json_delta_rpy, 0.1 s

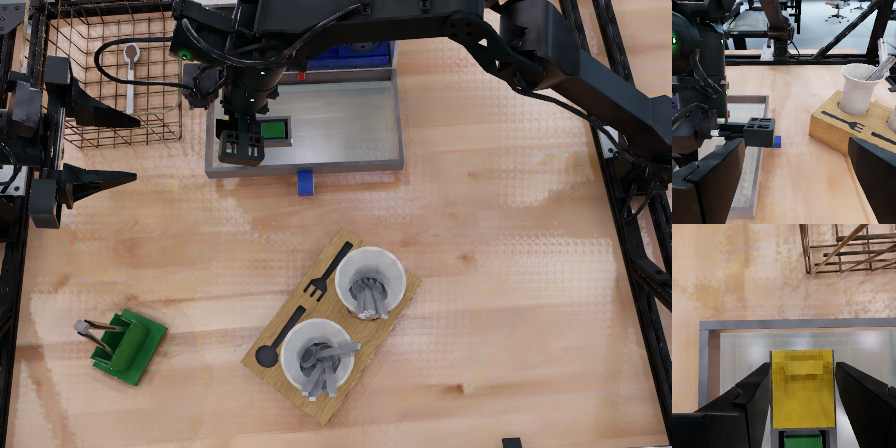R 104 115 67, 5 41 -91, 100 -4 3, 37. L -6 200 221, -1 -95 -31, -100 1 0, 59. Camera -312 -15 791, 33 -1 -94, -7 -100 -1

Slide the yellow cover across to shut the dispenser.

{"right": {"position": {"x": 0.0, "y": -0.7, "z": -1.9}}, "left": {"grip": 0.75}}
